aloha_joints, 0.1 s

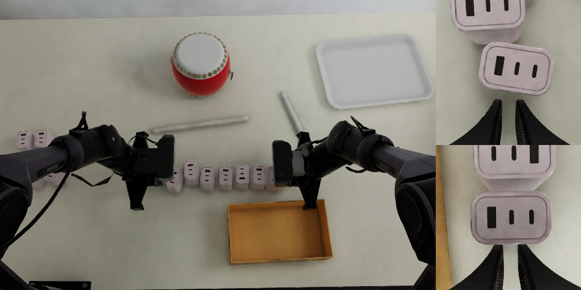R joints 8 112 -51 37 36 -108, 284 -149 25, -2 33 -94, 100 5 0, 11. L joints -22 105 -47 -35 31 97, 268 141 28, 3 -34 -94, -100 -5 -1, 11. Camera 17 -13 858, 38 3 -93, 5 -100 -1
[-0.383, 1.837, -0.815, -0.607, 0.544, 1.701, 0.11, 0.138, 1.952, -0.888, 0.645, 0.626, -1.880, 0.11]

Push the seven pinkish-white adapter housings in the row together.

[-0.415, 1.866, -0.833, -0.602, 0.538, 1.680, 0.11, 0.184, 1.969, -0.909, 0.654, 0.613, -1.845, 0.11]
